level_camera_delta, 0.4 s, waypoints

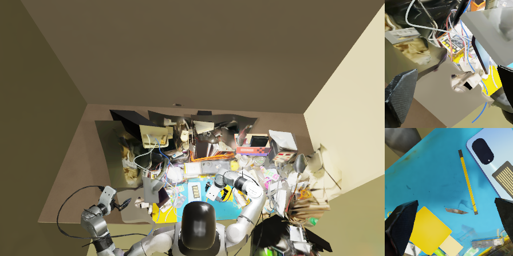R 113 1145 316, -18 94 -30, -83 1 56, 82. L -318 971 270, 44 59 67, 86 -6 -51, 82. Camera 1229, 0 84 55, 100 0 0

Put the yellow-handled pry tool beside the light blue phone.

done
